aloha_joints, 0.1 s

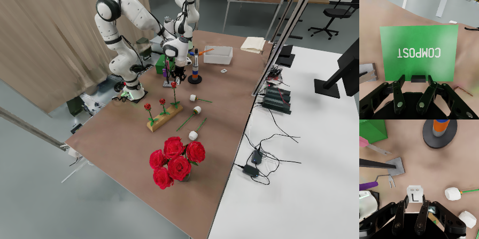R joints 5 -7 24 -146 6 129 -76, 348 -329 152, -16 -5 -99, 97 17 -16, 44. L joints -54 10 -30 -133 9 141 75, 69 10 127, -1 0 -100, -28 96 0, 72. Camera 871 -1132 882, -33 50 -80, 86 50 -5
[-0.938, 0.179, -0.522, -2.316, 0.161, 2.460, 1.303, 0.82, 0.079, -0.122, 0.414, -2.543, 0.109, 2.259, -1.322, 0.50]

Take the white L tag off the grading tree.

[-0.935, 0.160, -0.520, -2.343, 0.165, 2.473, 1.301, 0.82, 0.084, 0.026, 0.538, -2.544, -0.309, 2.320, -0.782, 0.04]
